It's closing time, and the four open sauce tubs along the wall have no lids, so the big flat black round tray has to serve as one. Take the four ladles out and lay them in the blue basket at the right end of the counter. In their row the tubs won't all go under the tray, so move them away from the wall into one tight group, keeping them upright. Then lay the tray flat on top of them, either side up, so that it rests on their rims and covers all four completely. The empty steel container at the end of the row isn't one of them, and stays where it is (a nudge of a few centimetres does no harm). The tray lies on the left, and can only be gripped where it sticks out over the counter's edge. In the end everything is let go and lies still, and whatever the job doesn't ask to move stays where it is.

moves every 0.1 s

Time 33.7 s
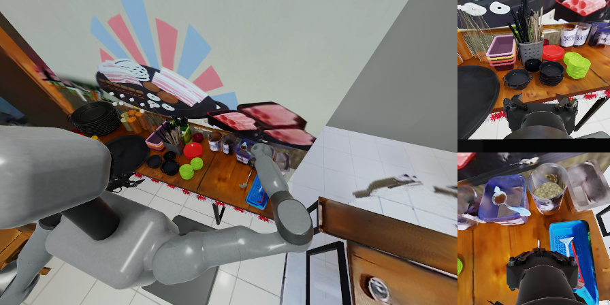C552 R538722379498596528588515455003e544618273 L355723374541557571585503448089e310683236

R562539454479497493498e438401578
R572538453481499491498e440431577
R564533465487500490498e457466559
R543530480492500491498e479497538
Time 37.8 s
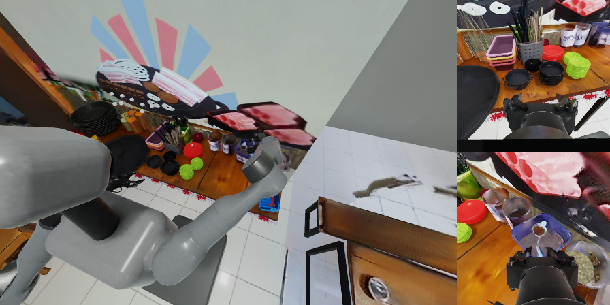C552 R536713415479582553592499538033e526599301 L355723374541557571585503448089e310683236

R497512508
R495517512
R494521513
R494521513
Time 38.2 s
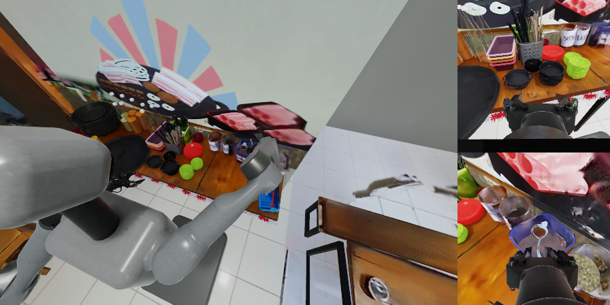C552 R534719419479582553592499538033e525603305 L355723374541557571585503448089e310683236

R496516510
R497510506
R499504503500501500467
R500501502500501500467
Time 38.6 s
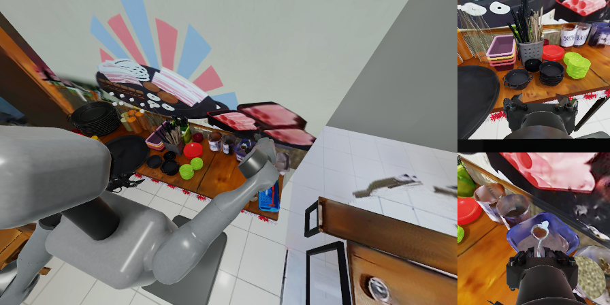C552 R533722421479582553593499538016e524606308 L355723374541557571585503448089e310683236

R500500500500500500477
R500501500500500500491
R500501500500500500491
R500500499500500500491
R500491499
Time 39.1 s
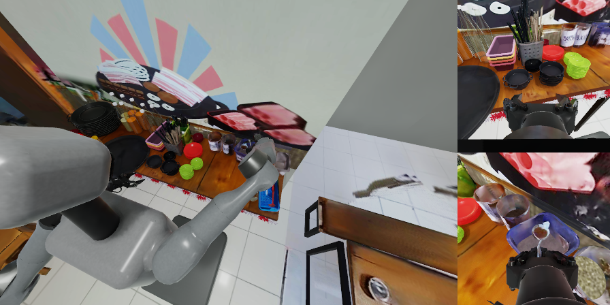C552 R533722421479582553592499538010e524606308 L355723374541557571585503448089e310683236

R500483498
R500463498
R500448497
R501452500e503479480
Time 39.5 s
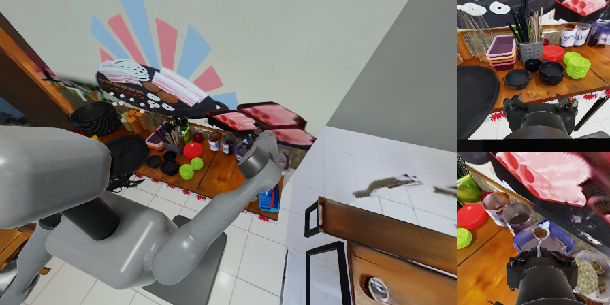C552 R532709420479583552592499538010e523599304 L355723374541557571585503448089e310683236

R501465500e504487483
R500484499
R500493500
hold
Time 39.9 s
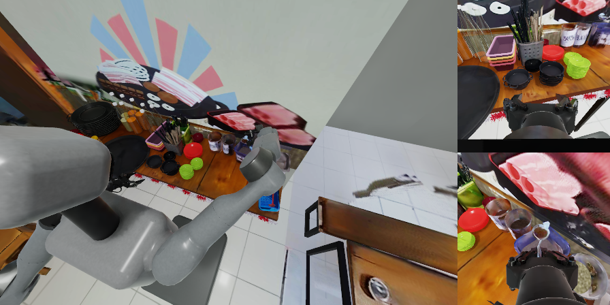C552 R532703420479582553593499538010e524596300 L355723374541557571585503448089e310683236

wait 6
R503499493500501500491
R506499485500502500491
R516499467500504500491
R522499452500506500491
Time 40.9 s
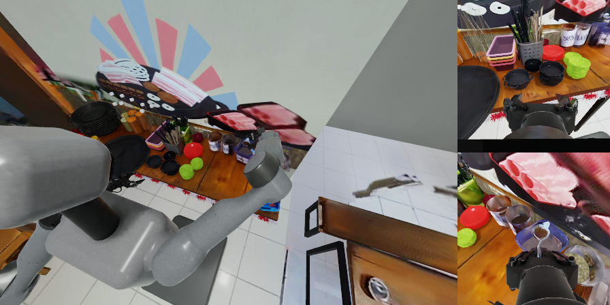C552 R535703411481582554594499535010e527594292 L355723374541557571585503448089e310683236

R526499442500507500491
R525498440500507500491
R525498440501507501491e521502432
R525498440501507501491e521510427
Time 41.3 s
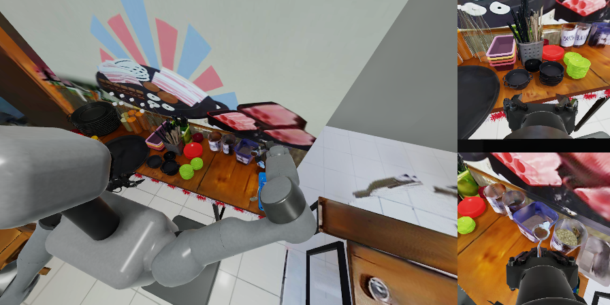C552 R545703387487583554596498527009e533591270 L355723374541557571585503448089e310683236

R525505445501509502491
R524511451501511501491
R524524458501513501491e515531449
R524534464501514501491e516540455
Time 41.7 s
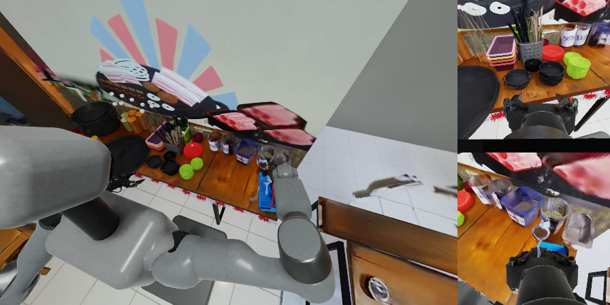C552 R556709368496583556599497511009e539599249 L355723374541557571585503448089e310683236

R521546473502517502491
R522554477501518502491
R516555481500515502491
R512554483499512502491e511545491
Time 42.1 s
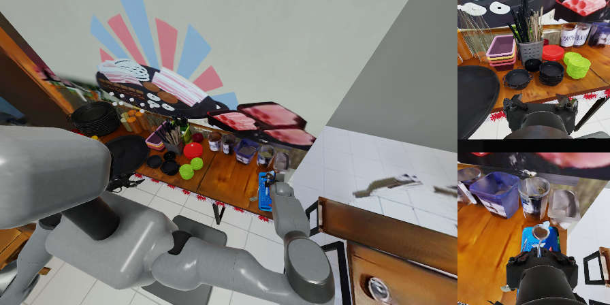C552 R565728360509582557599497489009e543613241 L355723374541557571585503448089e310683236

R505546490499506502491e509545492
R501540495500503502491
R501528497
R500521495
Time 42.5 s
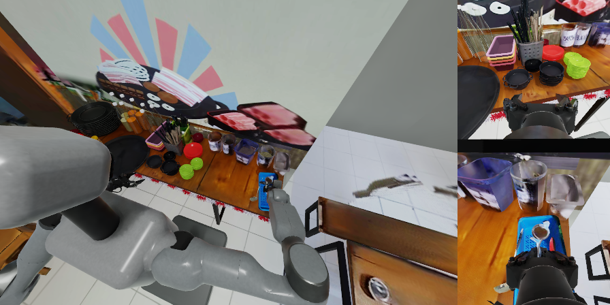C552 R565741359510581557599499485009e546625240 L355723374541557571585503448089e310683236

R502510496499500500517e501509498
R502504496498500500517e500510494
R501502498499501500514
R501500500500501500505
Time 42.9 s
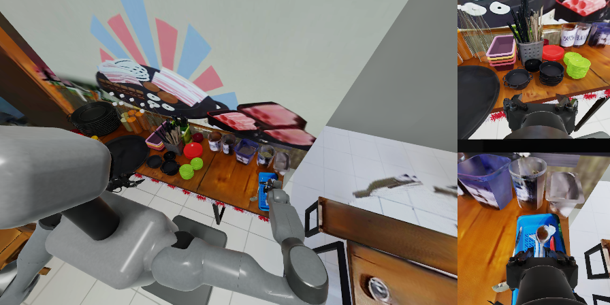C552 R566742359510582556599498485024e546627240 L355723374541557571585503448089e310683236

R500502498
R500502498
hold
R500502499
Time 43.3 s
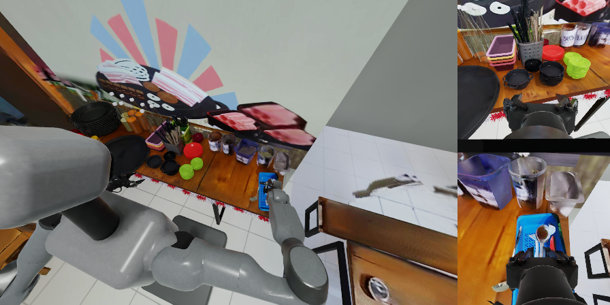C552 R566742359510582556599499485025e546628239 L355723374541557571585503448089e310683236

hold
hold
hold
hold
R500493500
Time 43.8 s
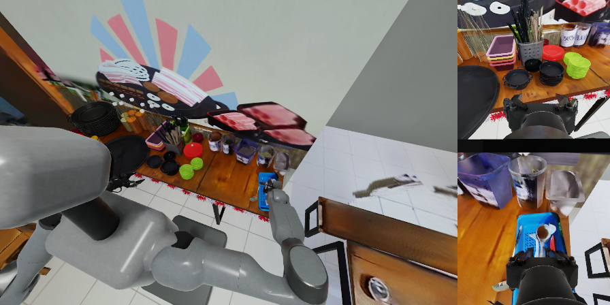C552 R566742358510582556599499485025e546628239 L355723374541557571585503448089e310683236

R500487499500501500500
R495473502499504500500
R491463504498506501500
R476468514498509502500
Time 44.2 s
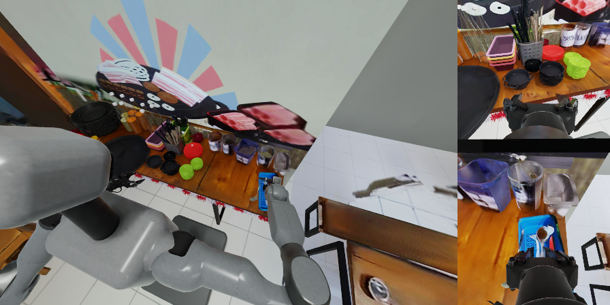C552 R564733358514585552597499476025e545628236 L355723374541557571585503448089e310683236

R468482517496513502500e502467535
R465499510495508502500e501458542
R477505503494503499500
R490503501497502499500
